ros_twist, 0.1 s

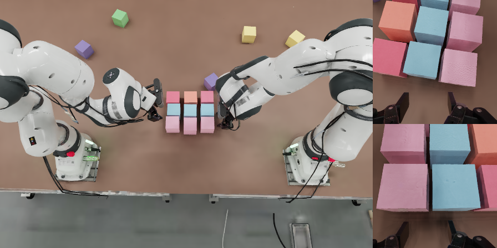R 145 -138 25, 0 41 -91, 100 2 1, 58. L 154 148 79, 3 -36 -93, -98 -17 4, 59. Camera -311 4 1156, 35 1 -94, 2 -100 -1

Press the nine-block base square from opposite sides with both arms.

right_twist: {linear: {x: 0.000, y: 0.000, z: 0.000}, angular: {x: 0.00, y: 0.00, z: 0.00}}
right_gripper: {position: 0.059}
left_twist: {linear: {x: -0.004, y: 0.001, z: -0.037}, angular: {x: -0.01, y: 0.02, z: 0.02}}
left_gripper: {position: 0.059}
